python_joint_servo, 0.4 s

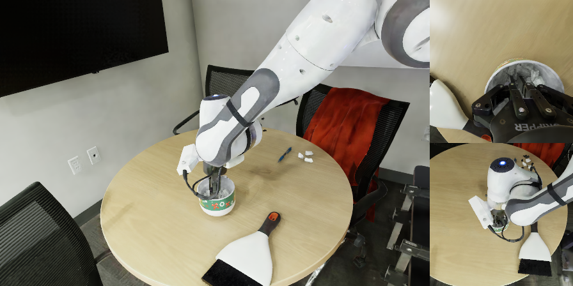R joints 21 58 -15 -86 29 145 136, 700 112 39, 7 9 -99, 54 -84 -4, 15. Camera 311 581 587, 53 -69 -48, -82 -57 -10
arm.servo_j([0.363, 1.020, -0.255, -1.506, 0.506, 2.530, 2.372])
arm.gripper.move(0.015)

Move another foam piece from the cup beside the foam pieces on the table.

arm.servo_j([0.362, 1.042, -0.251, -1.481, 0.487, 2.525, 2.321])
